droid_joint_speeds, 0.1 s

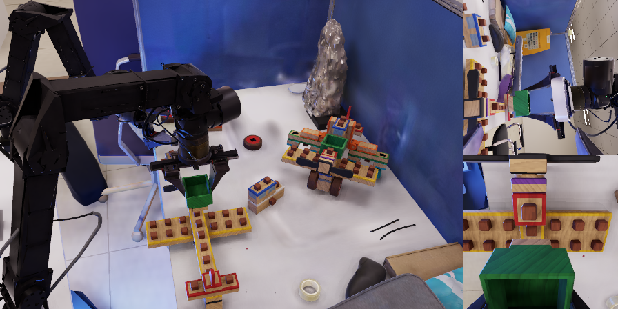R joints 14 108 97 -77 1 -64, 352 -208 136, 1 0 -100, 98 -19 1, 52. L joints -26 113 39 79 34 -85, 356 -4 155, 45 -89 9, -11 4 99, 76. Camera 161 -819 740, 31 71 -63, 92 -40 0

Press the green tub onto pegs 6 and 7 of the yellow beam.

[0.00, 0.00, -0.04, 0.05, 0.01, 0.01, 0.88, 0.00, 0.00, 0.00, 0.00, 0.00, 0.00, 0.12]
